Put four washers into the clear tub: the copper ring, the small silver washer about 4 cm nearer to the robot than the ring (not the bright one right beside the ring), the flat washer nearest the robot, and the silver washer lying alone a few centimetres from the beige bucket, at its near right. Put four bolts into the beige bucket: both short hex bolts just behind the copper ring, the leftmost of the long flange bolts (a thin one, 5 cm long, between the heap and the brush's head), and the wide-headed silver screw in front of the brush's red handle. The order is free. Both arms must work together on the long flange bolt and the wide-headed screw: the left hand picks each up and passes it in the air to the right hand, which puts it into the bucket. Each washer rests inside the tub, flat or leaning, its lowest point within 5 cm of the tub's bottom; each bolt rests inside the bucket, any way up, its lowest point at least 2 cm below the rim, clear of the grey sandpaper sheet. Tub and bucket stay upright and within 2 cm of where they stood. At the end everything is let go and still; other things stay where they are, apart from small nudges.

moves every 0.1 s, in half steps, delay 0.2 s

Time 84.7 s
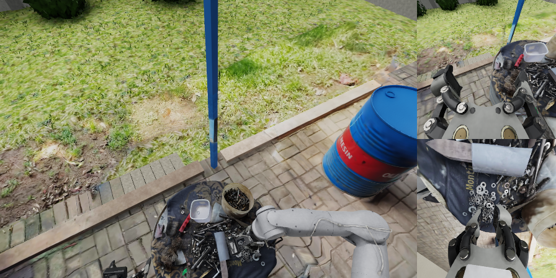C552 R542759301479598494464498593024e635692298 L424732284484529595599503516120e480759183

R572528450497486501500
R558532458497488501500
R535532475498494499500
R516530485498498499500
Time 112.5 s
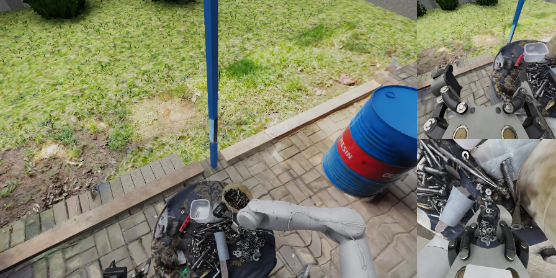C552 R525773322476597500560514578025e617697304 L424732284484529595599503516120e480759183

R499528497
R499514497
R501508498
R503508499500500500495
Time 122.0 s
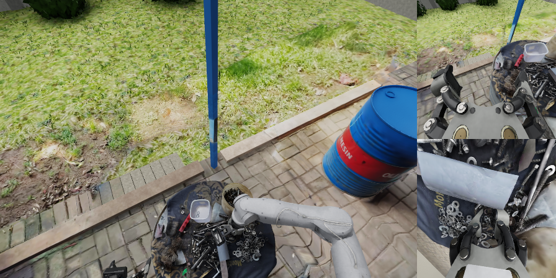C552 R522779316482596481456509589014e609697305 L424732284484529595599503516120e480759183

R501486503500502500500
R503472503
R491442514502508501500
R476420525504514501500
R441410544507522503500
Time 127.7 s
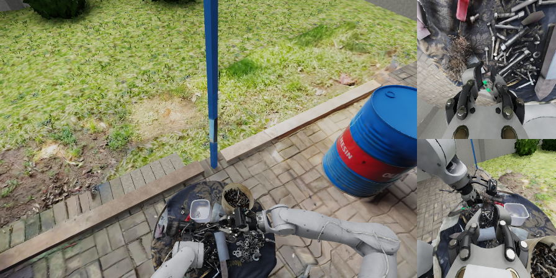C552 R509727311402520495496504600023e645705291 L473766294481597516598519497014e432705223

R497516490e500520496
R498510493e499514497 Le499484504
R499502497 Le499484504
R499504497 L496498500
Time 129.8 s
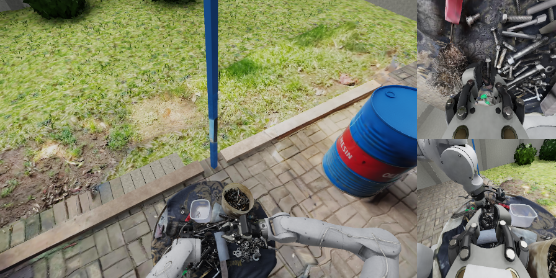C552 R509731308401516495496505600023e647708289 L472776296487598515599513501014e433702226

L503502497500502500495
L503502497500502500495
L501502498500500500495
hold
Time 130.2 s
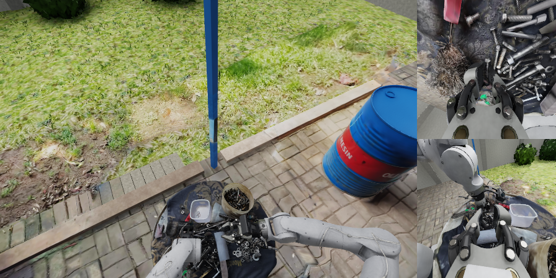C552 R509731308401516495496505600023e647708289 L473776296487598515599513500002e433702226

hold
hold
L500500500500500500506
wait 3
L502486501503502499500
L504470500503504497500
L512448502520520486500
L519434507535532475500
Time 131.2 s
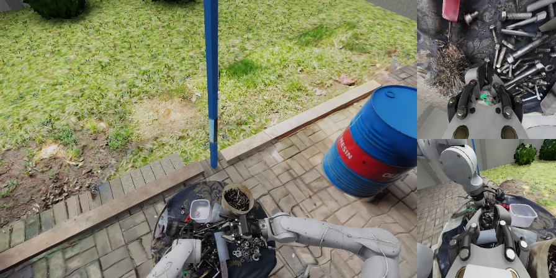C552 R509731308401516495496505600023e647708289 L473775295488598515599512499002e431702222

L520438503542536469500
L524442505542538469500
L526444503542538469500
L528444506542538469500
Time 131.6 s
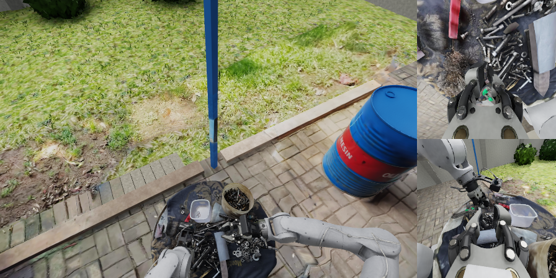C552 R509731308401516495496505600023e647708289 L477764297515590542596496474002e425701208

L528448506542536469500
L527450508542536469500
L528452510539536470500
L529452513539536470500
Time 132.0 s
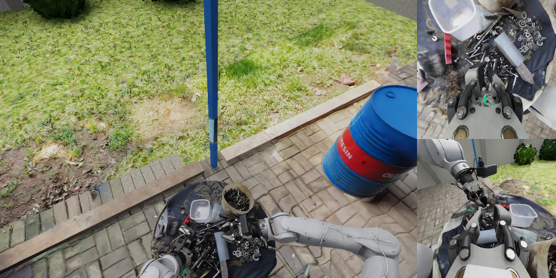C552 R509731308401516495496505600023e647708289 L484754300549566557582488444002e422702196

L533452514541536470500
L535454515542538469500
L539458517540538468500
L540464519539536470500
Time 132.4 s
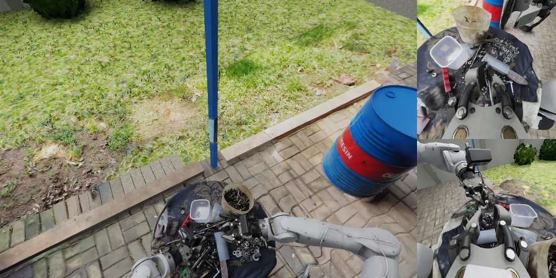C552 R509731308401516495496505600023e647708289 L492744303576535554560493420002e424707197

L535476515527524480500
L528488517512510490500
L515490510506504496500
L507492503
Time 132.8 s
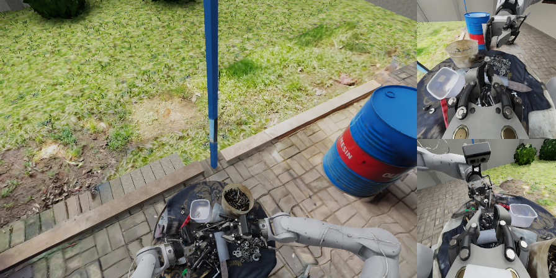C552 R509731308401516495496505600023e647708289 L499740307589513544545501411002e428714205

L502494501
L502496501
L502496501
L502494501
L500496500
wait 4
R486504497500504500500
R472506494502510501500
R464506489502508501500
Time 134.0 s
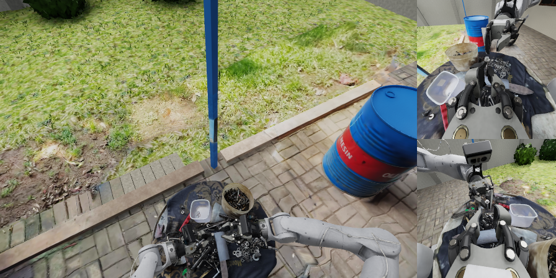C552 R509731309401516497498505600023e646708289 L500740308589512544544502410002e429715206

R464504489499506502500
R470502493
R479504494
R488502498
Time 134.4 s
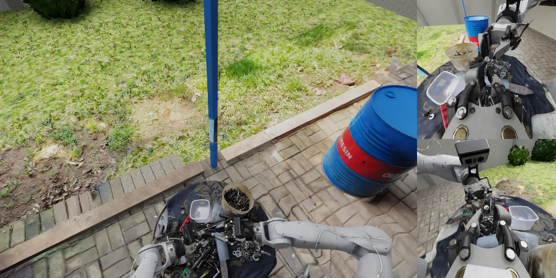C552 R502732308401515502503505600023e642710291 L500740308589512544544502410002e429715206

R496502500
R500500500500500500495
R500500500501500498495
R500500500500500500492
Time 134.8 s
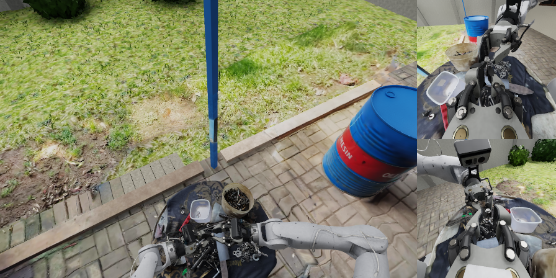C552 R501732308401515502503505600022e641711292 L500740308589512544544502410002e429715206

R500498500502500501492
R500500500500500500492
R500500500500500500494
R500500500500500500495
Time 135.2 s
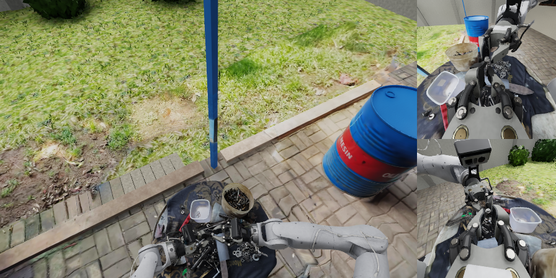C552 R501732307401515502503504600013e641711292 L500740308589512544544502410002e429715206

R500500500500500500495
R500500500500500500495
R500500500500500500495
R500500500500500500506
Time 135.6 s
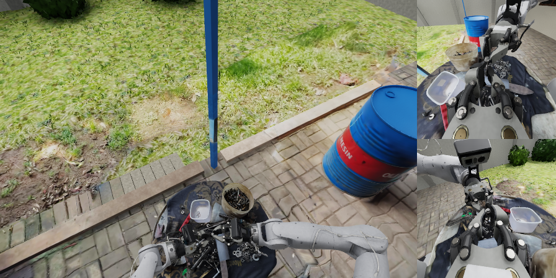C552 R501732307401515502503504600010e641711292 L500740308589512544544502410002e429715206

hold
hold
hold
L500500500500500500518
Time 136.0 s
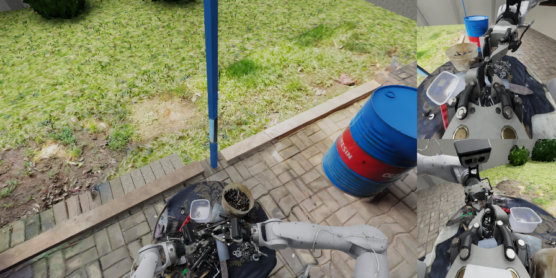C552 R501732307401515502503504600010e641711292 L500740308589512544544502410002e429715206

L500500500500500500518
L500500500500500500513
hold
hold
hold
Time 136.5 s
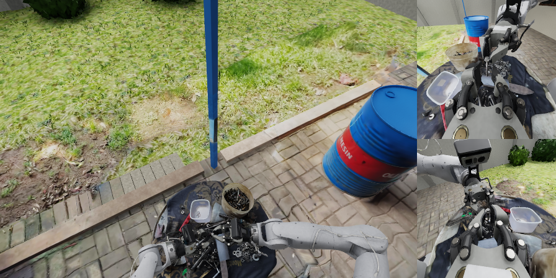C552 R501732307401515502503504600010e641711292 L500740308589512544544502410018e428715206

hold
R515500506500500496500 L484502496499498508500
R530500511501502492500 L467504492499496515500
R551498536501502475500 L449518494497488537500
R563500555499502461500 L443532498494482555500
R571492590504504450500 L448534502494484562500
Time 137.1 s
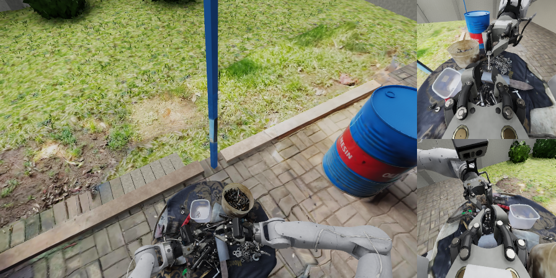C552 R506735309403526501502506600010e644708291 L493742307585525547547507412018e426711204

R575498609503504439500 L453540506494484562500
R572492623506504438500 L458544510494484562500
R562494619505502440500 L460544511494484562500
R555508616502502437500e421470545 L464544512495484560500
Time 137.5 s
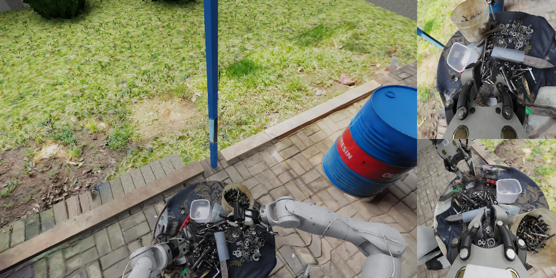C552 R522737327423564502506504600010e642699293 L481748309558560555551526418018e424703202

R552524613501502434500e398472550 L468544512495486560500
R534544592501502441500 L468548512495486560500
R523562577501502445500 L467548513494484562500
R509570546499500463500 L471550515493486559500
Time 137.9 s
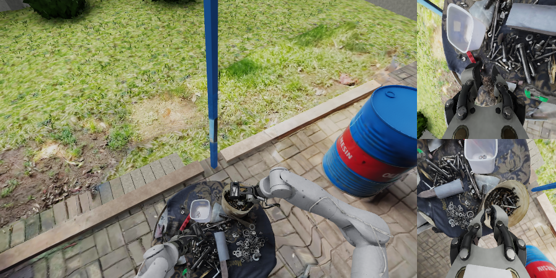C552 R534743349459591503508500600010e628693301 L472756311518579558546545423018e425701209

R497566525501500481500 L477550515494488555500
R497552509501500492500 L484542513495490537500e531526550
R496540500e487496501 L495534509496496518500e521522529
R496518499e496490500 L497520503498498506500
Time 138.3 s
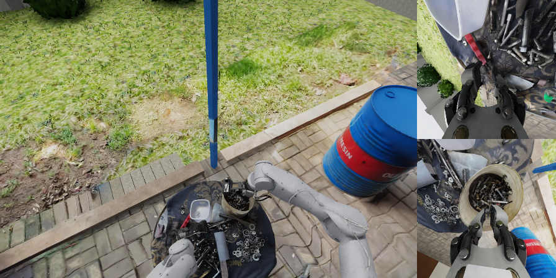C552 R535755356477597504508498600010e615692304 L467763315482581555534558426018e430703220

R503504503 L498510499
R499496502 L499506497
L500506496
L500506496
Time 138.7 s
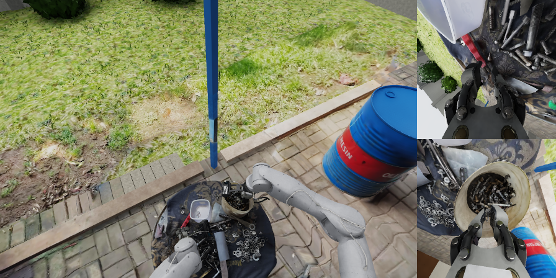C552 R535758356477597503508499600010e614692304 L467765316480581555533558426018e432705222

L500506496
L499504497
hold
hold
hold
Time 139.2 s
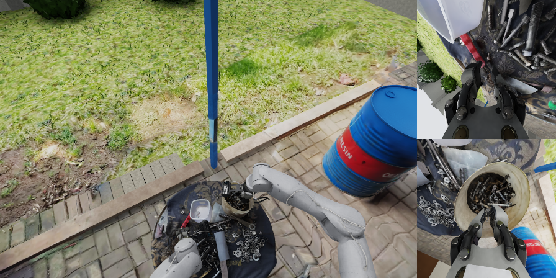C552 R535758356477597503508498600010e614692304 L467766315480581554533558425018e432705223

R500500500500500500514 L505506504503494497500
R500500500500500500513 L509510510505488493500
R500500500500500500510 L513514511505486491500
L510510512505486491500
L508512512505486491500
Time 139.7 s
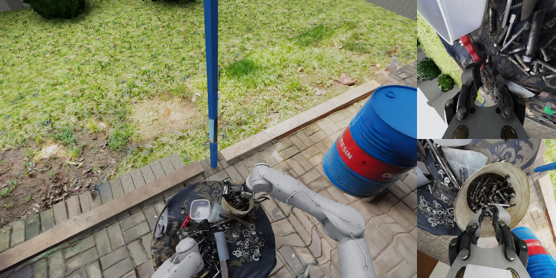C552 R535758356477597503508498600021e614692304 L468768316479581555540559430018e433707223

Re498484499 L508514512505484491500
Re497482501 L505516508505484491500
L502518505505486491500
L494514504504492495500
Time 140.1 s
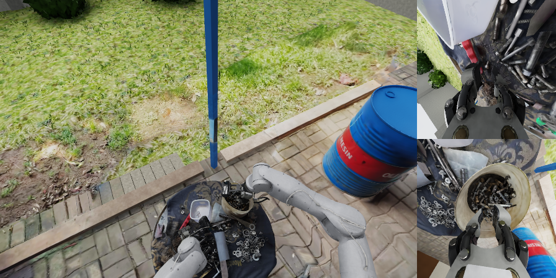C552 R535758356477597504508498600021e614691304 L469771318477580556551559437018e435710224

L493510502
L489504502e494490498
L485502501e493488497
L484500503
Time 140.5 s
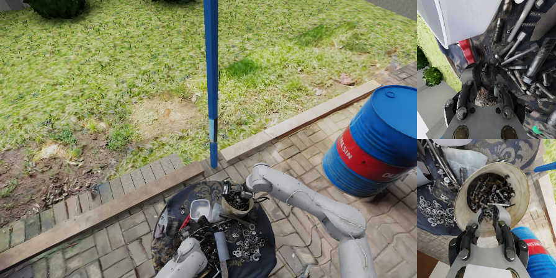C552 R535758356477597503508498600021e614690304 L468774318477579556554558440018e435711224

Re498486499 L484502503
Re496484499 L488504504
L488506504
L494506504
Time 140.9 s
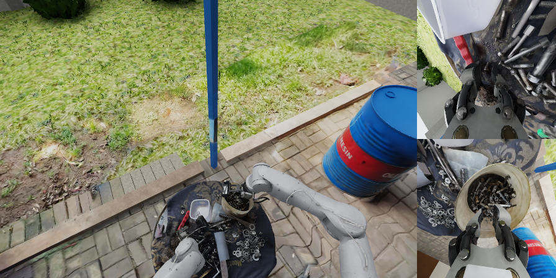C552 R535758356477597503508498600021e614689304 L466774318477579556555559440018e434710223

L497506503
L499504502
hold
L500504500499500497495
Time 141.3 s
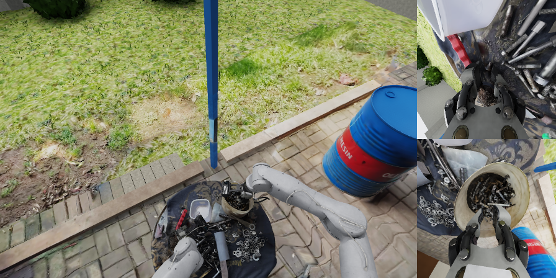C552 R535758356477597503508498600021e614688304 L465774319477579557555559440018e434710223

L500504500499500497495
L501502498498498499492
L501500498500500500494
L500500500500500500495
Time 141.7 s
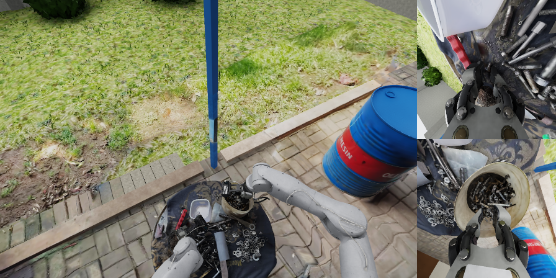C552 R535758356477597504508498600021e614688304 L465775319477580556555558440012e434710223

L499498502500500500495
L499498502500500500495
L499498502500500500495
L500498500500500500506
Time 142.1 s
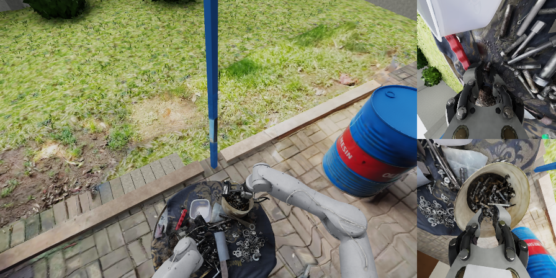C552 R535758356477597503508498600021e614688304 L465775319477580556555558440010e434710223

hold
hold
hold
R498482493500496504500 L507486498501500498500
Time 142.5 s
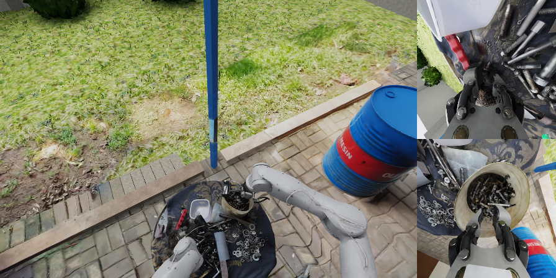C552 R535758356477597503508498600021e615688304 L465775319477580556555558440010e434710223

R497466486501494509500 L514472497502502494500
R486444463508482524495 L528450493507512475500
R475434440513472539495 L536438488509522459500
R467434415517464547495 L534432483511524448500
R465438406516462549500 L537434480511526442500
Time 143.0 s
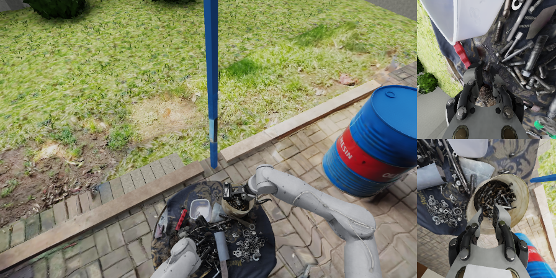C552 R530748348461592504495494600019e623687302 L471768317496580559558550436010e430708217

R461444394515460551500 L536436477511526442500
R459450393515462551500 L536438477511526442500
R460460395514464548500 L537440475511526442500e494516457
R462466403514466543500e530546481 L537442475508524443500e500524470
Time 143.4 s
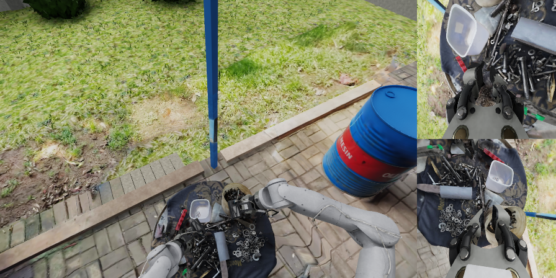C552 R520735328429571499473474593017e637691297 L480756313542568561560529426010e425706206

R465480421510472536500e515544488 L541444477509524441500
R467490434506476530500 L542444479509526441500
R477506459503486516500 L545452483509526446500
R482512474502494507500 L548458490508522450500
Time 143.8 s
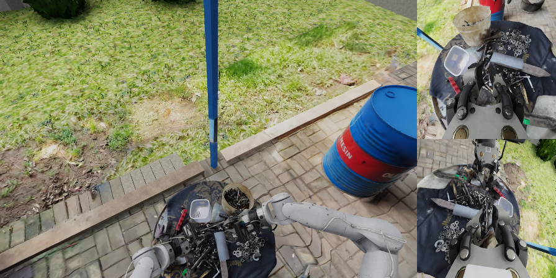C552 R511729311414550487463457583017e642698294 L490744308577538552552510415010e426710202

R488508487 L539478498504514467500
R496504494 L531492503502506484500
L516496504502502494500e502496511
L506500502e498490506
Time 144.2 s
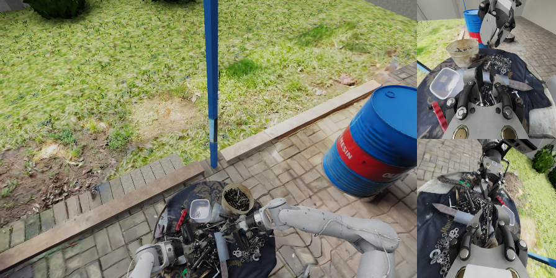C552 R509730307413547485462456581017e641700294 L498739308589516544544502410010e428716205

hold
hold
hold
hold
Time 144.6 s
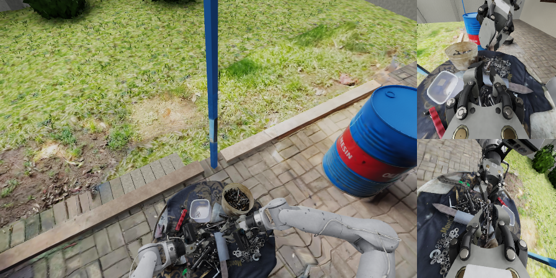C552 R509730307413547485462456581017e640700295 L499739308589515543544502410010e429715206

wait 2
R487504500506490500495
R474508497515478499495
R466512494516478497500
R465512491513482499500
R473508492507490498500
R479508492
